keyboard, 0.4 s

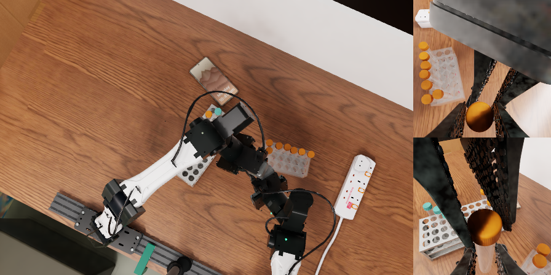R 123 1237 134, -52 37 77, 83 1 55, 15. L 119 1198 141, 59 73 -34, -48 -3 -88, 25. Camera 1470, 0 98 18, 100 0 0

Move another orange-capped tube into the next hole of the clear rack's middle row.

R> d6 r3 s1 x5 L> a9 r4 w5 z7
